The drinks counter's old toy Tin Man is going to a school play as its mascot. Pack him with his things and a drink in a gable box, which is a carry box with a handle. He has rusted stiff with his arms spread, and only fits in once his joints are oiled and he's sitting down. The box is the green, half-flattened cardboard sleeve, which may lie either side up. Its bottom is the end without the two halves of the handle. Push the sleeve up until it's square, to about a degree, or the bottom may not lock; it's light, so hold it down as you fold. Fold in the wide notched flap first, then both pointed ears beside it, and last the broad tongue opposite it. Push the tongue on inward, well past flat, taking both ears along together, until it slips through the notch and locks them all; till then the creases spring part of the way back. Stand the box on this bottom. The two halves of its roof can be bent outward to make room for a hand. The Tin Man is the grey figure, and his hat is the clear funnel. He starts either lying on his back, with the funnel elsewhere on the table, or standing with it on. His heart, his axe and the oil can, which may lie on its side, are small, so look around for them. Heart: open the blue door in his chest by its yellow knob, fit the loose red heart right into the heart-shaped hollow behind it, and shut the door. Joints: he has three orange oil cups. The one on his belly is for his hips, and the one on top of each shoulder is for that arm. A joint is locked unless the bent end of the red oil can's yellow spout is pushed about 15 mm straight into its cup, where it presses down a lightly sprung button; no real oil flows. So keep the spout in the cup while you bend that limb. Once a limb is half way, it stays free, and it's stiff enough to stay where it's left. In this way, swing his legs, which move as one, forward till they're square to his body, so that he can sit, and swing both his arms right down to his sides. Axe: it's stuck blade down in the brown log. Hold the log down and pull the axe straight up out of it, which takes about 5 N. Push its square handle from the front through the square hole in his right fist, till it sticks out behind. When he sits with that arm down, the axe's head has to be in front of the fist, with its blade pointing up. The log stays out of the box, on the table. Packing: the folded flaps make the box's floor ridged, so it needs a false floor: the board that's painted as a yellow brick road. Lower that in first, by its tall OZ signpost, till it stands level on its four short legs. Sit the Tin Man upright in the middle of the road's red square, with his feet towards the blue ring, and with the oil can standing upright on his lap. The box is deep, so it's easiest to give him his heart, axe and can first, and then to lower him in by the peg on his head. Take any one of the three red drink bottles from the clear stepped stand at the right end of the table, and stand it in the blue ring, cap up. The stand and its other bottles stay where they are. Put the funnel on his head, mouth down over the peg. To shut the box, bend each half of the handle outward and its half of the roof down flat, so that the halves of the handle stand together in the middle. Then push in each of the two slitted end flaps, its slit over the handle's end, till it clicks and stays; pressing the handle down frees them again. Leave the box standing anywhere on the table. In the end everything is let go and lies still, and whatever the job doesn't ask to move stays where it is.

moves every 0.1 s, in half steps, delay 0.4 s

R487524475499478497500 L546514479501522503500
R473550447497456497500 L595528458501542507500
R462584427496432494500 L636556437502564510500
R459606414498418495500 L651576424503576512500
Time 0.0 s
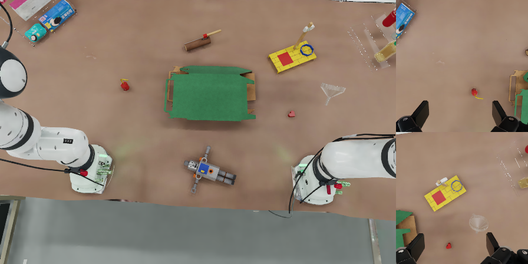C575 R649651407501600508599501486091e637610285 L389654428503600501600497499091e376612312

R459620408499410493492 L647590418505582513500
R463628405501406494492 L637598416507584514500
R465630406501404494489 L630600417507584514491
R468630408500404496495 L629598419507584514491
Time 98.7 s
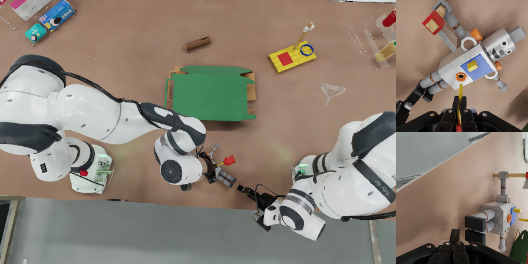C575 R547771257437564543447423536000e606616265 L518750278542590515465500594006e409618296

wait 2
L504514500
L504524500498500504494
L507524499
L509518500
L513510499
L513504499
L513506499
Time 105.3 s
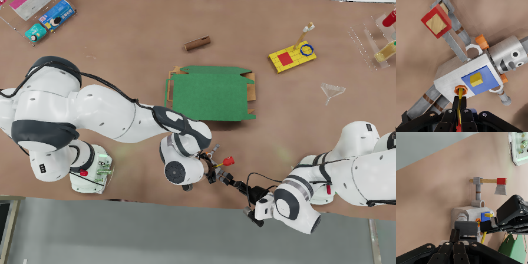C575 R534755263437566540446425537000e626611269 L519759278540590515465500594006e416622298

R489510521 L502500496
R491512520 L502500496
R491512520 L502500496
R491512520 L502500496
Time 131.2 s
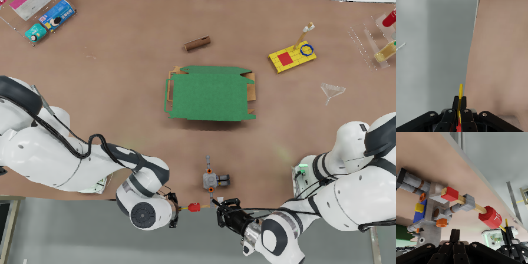C575 R516746243436559549439500421000e612614265 L480755234519598500493502600006e395613281

L507502503
L504502500
L503500499
hold
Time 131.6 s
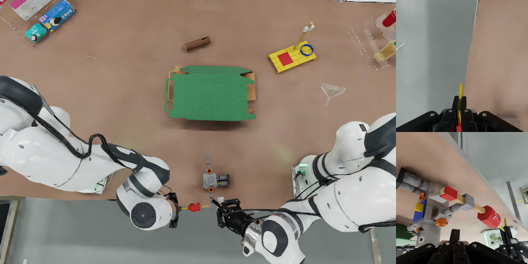C575 R516746242436559549439500421000e611614265 L480755235519598500493501600006e395613281

hold
hold
hold
L487462505
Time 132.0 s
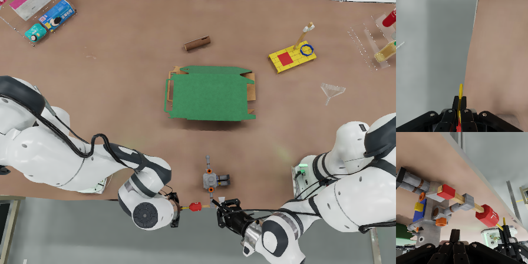C575 R516746242436559549439500421000e611614265 L481755235519598500492501600006e396613281

L477424512
L481388522502502495494
L490362533503504488494
L512364547504504482494
L529378554503504477494
L545418557503502479494
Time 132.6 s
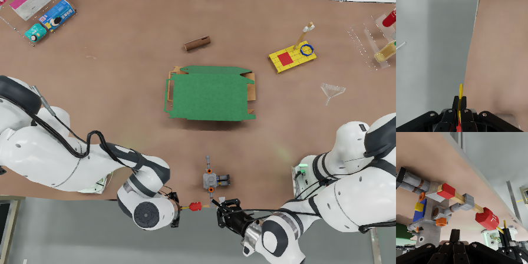C575 R516746242436559549439500421000e611614265 L481750235517598500491502600006e390612281

L557452555502502481494
L559478550501504483494
L573488543501506483494
L582494536499506482494
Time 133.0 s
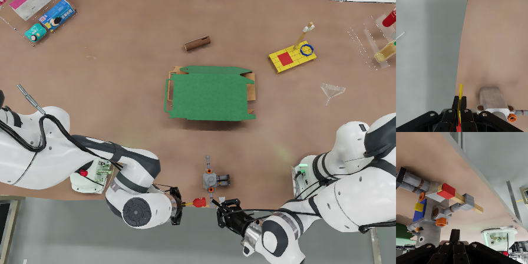C575 R516746242436559549439500421000e611614265 L487731241528596502491501600006e377610282

L584496528499506482494
L588510519498504484494
L587522510497502488494
L584528502496502489494
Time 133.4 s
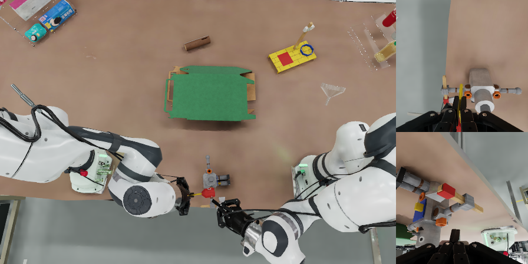C575 R516746242436559549439500421000e611614265 L496727250535594504490499599006e377610283

L565524491494502493494
L548532486495504496494
L532534481495504496494
L523534482495502496494
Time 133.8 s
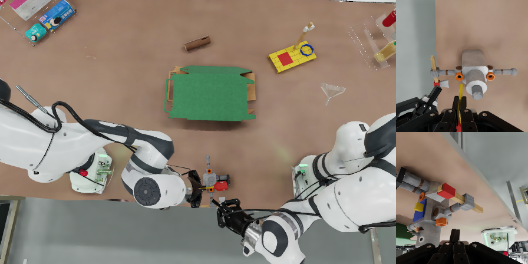C575 R516746242436559549439500421000e611614265 L508728255541591506491498600006e385610284

L519530482495502498494
L518526484495502498494
L515520485495502498494
L515518487495502498494
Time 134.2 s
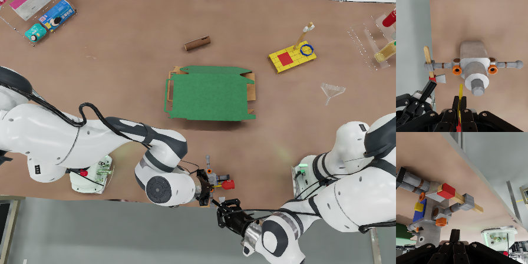C575 R516746242436559549439500421000e611614265 L513733256542590506491498600006e394612286

L514518489495504498494
L514518489495504496494
L511514490495502496494
L507508488495502498494
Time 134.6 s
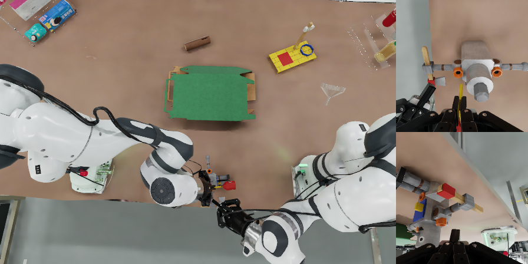C575 R516746242436559549439500421000e611614265 L515737255542591505490499600006e399613287

L506502485495502498494
L505498485495504498494
L502498486495504498494
L502498486495504498494
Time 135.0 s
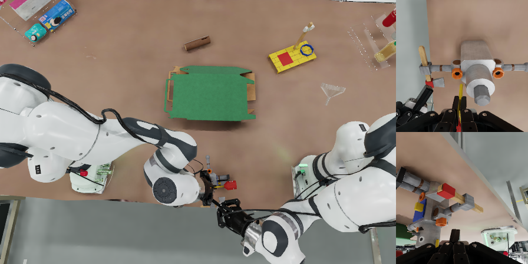C575 R516746242436559549439500421000e611614265 L516740256542590505490499600006e401614288

L502498486495504498494
L501500487
L501500487
L501500487
L501500487
L501498487
L500500491
L499500493
L499500493
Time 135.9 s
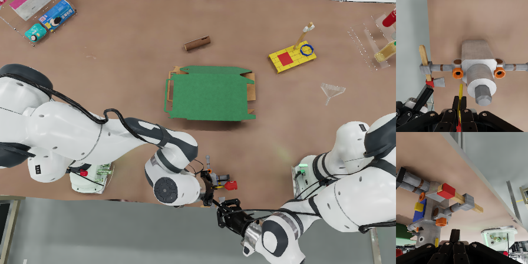C575 R516746242436559549439500421000e611614265 L517739255543590504491499600006e402614288

L499500493
L499500493
L498500495
L497502497
L496502500
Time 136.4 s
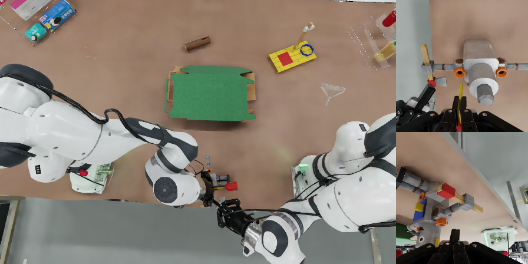C575 R516746242436559549439500421000e611614265 L517739254543590504491500600006e402614288

L496500500
L496500500
L496500500
L496500500
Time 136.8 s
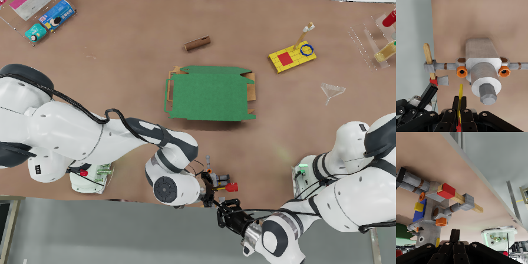C575 R516746242436559549439500421000e611614265 L517739254544590503492501600006e403615288

L496500500
L496500500
L494506499502500501494
L492512499504498500494
L492516499506496501494
L493518497506496501494
L495518498504494500494
L497516501504494500494
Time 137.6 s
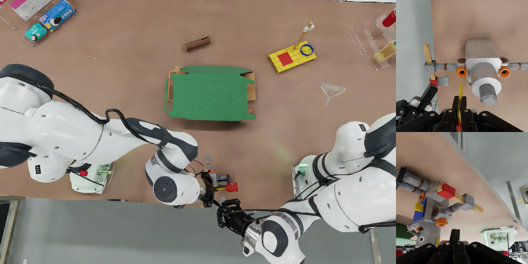C575 R516746242436559549439500421000e611614265 L517740254543590503492501600006e403615288

L501514503504496500494
L503512503
L504508502
L506504501
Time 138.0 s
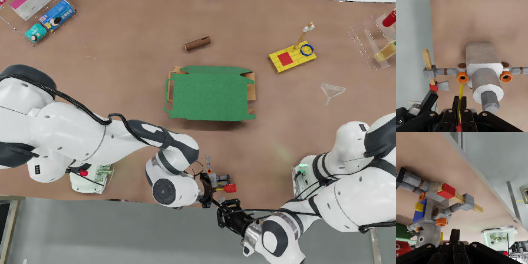C575 R516746242436559549439500421000e611614265 L516742253543590504492500600006e404615288

L507500499
L508498497
L508498497
L508498497
